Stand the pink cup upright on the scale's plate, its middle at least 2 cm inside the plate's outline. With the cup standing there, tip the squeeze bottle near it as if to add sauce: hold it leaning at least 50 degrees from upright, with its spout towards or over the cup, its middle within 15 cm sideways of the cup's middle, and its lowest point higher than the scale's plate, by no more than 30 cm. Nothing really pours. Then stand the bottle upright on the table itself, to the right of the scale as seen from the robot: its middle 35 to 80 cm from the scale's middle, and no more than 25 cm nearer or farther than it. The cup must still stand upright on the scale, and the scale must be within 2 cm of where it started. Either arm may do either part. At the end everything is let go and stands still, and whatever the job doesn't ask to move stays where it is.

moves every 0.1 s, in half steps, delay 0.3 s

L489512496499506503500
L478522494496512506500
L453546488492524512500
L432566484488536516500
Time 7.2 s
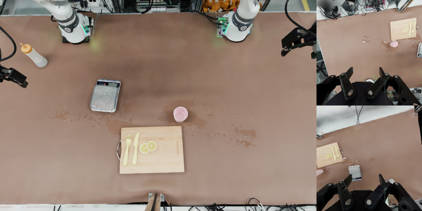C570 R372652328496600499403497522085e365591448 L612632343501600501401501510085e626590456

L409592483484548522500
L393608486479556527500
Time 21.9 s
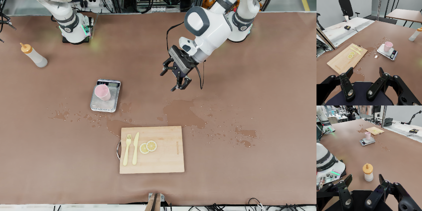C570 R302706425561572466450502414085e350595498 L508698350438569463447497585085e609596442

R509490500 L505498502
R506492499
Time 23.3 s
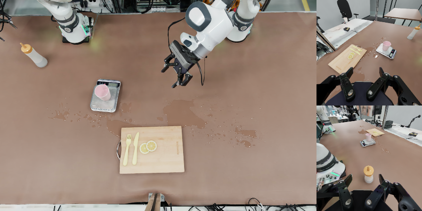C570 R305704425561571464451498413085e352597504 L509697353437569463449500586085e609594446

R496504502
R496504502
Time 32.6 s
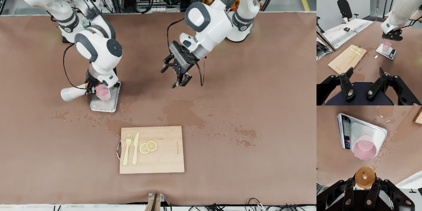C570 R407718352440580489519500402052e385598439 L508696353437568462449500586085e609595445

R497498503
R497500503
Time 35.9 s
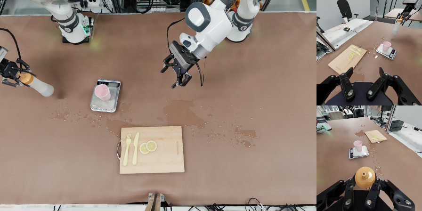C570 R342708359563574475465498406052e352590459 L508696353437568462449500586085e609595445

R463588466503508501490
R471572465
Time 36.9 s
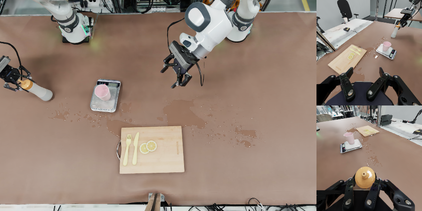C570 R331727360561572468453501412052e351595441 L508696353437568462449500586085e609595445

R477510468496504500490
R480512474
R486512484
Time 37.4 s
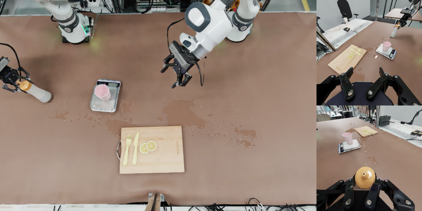C570 R329727358561572466452499413052e351595439 L508696353437568462449500586085e609595445

R498502496
hold
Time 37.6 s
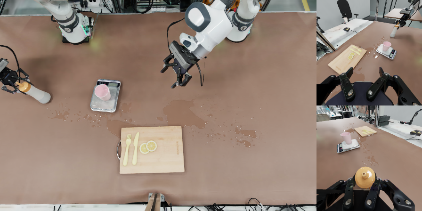C570 R328728357561572466451500413052e350596437 L508696353437568462449500586085e609595445

hold
hold
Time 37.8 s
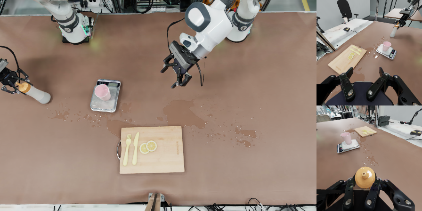C570 R328728356561571466451500413052e350597436 L508696353437568462449500586085e609595445

hold
R499502503501502502533
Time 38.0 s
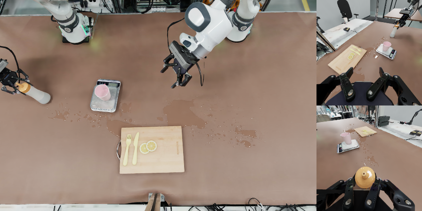C570 R328728356561571466451500413052e350597436 L508696353437568462449500586085e609595445

R499500503501502502533
R497500503501502502533
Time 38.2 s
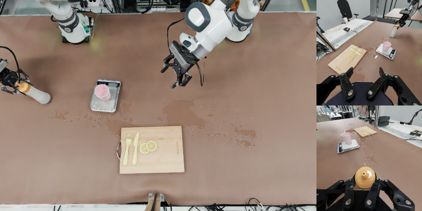C570 R328728356561571466452500412052e350597436 L508696353437568462449500586085e609595445

R498496505501500502526
R498482510502500499514
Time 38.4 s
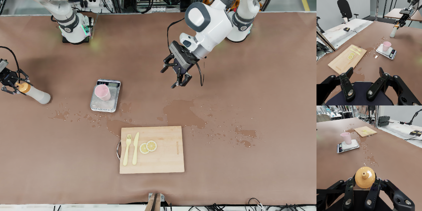C570 R328728356561571466451500413055e350597436 L508696353437568462449500586085e609595445

R493470514
R479438522
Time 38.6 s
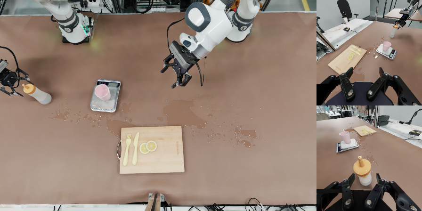C570 R327729355560572465451499413071e350597436 L508696353437568462449500586085e609595445

R466406532
R459374542
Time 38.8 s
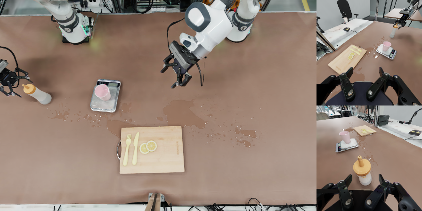C570 R327729355560572465451499413085e350597436 L508696353437568462449500586085e609595445

R457348547
R465350548501500493500
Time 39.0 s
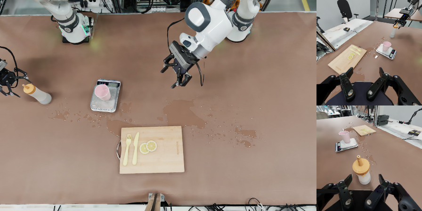C570 R325728355559573465451498413085e350597436 L508696353437568462449500586085e609595445

R473366549501500493500
R487400545502500495500
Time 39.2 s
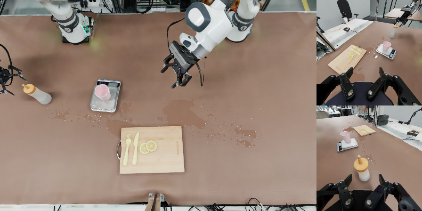C570 R321724356558574466451498413085e350596439 L508696353437568462449500586085e609595445

R496428541505500496500
R505456537507498497500
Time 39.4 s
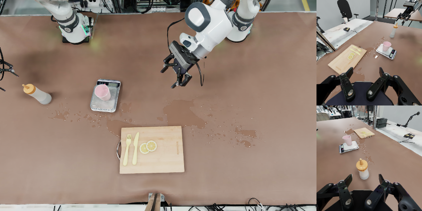C570 R317714357559573465451497413085e349593446 L508696353437568462449500586085e609595445

R510472533509498496500
R511480530509498496500
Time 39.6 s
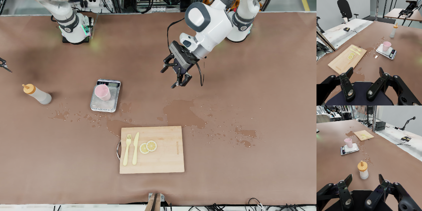C570 R314704359559572463451495413085e349592452 L508696353437568462449500586085e609595445

R511482530509498496500
R511482530509498496500
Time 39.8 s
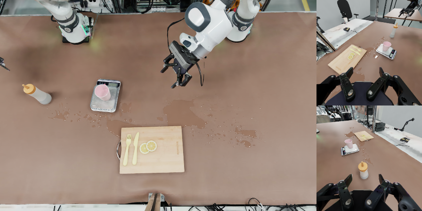C570 R313702360559572462450495413085e349591454 L508696353437568462449500586085e609595445

R510482528509498496500
R509482525505500498500
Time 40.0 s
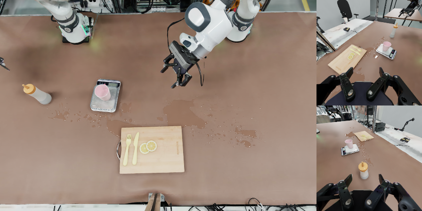C570 R313702360559572463451495413085e349591455 L508696353437568462449500586085e609595445

R505484517
R505488511
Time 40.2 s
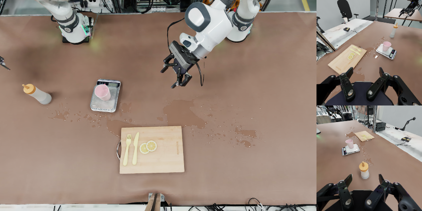C570 R314702361560572464451497413085e349591455 L508696353437568462449500586085e609595445

R508496508
R507504506
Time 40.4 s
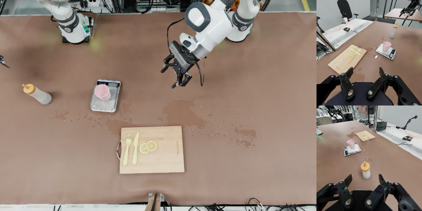C570 R314701362560572466451499413085e349591456 L508696353437568462449500586085e609595445

R506510504
R503510501
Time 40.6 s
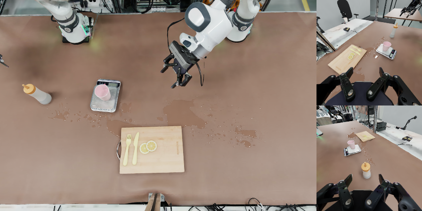C570 R314699363560572465451499413085e349591458 L508696353437568462449500586085e609595445

R499506498
R496504495
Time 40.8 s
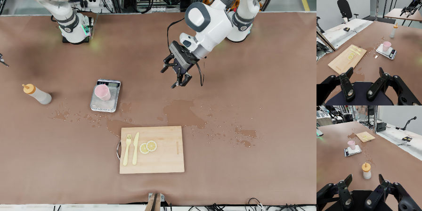C570 R314699363560572465451499413085e349590459 L508696353437568462449500586085e609595445

R495502493
R496502495
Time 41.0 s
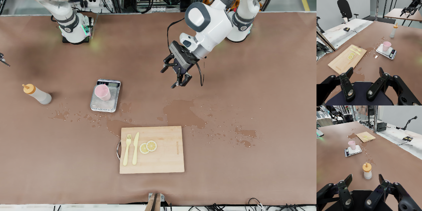C570 R315699364561572466451500413085e349590459 L508696353437568462449500586085e609595445

R498502495
R498502496
R500502496
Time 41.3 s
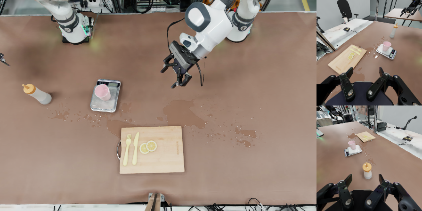C570 R315700364561572465451500413085e349590459 L508696353437568462449500586085e609595445

hold
hold
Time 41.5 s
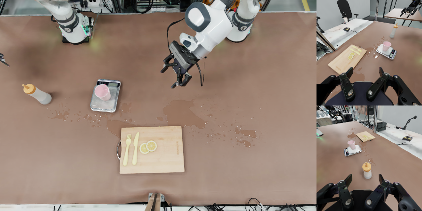C570 R315700364560572465451499413085e349590459 L508696353437568462449500586085e609595445

hold
hold
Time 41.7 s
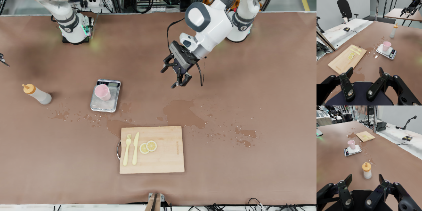C570 R314700364560572465450499413085e349590459 L508696353437568462449500586085e609595445

hold
hold
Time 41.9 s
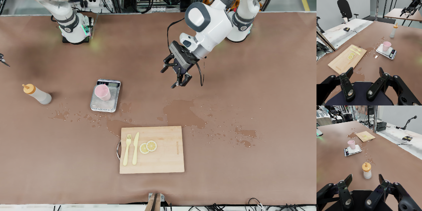C570 R315700364560572465451499413085e349590459 L508696353437568462449500586085e609595445

hold
hold
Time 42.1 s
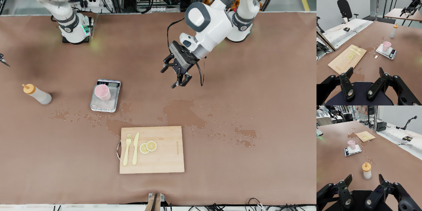C570 R315700363560572465451499413085e349590459 L508696353437568462449500586085e609595445

hold
hold
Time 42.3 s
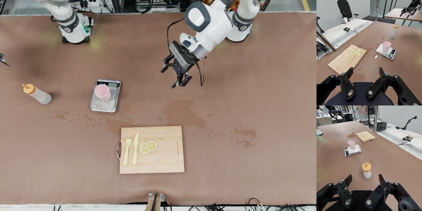C570 R315700363560572465451499413085e349590459 L508696353437568462449500586085e609595445

hold
hold
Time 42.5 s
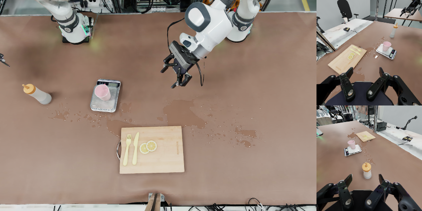C570 R315700363560572465451499413085e349590459 L508696353437568462449500586085e609595445

hold
hold
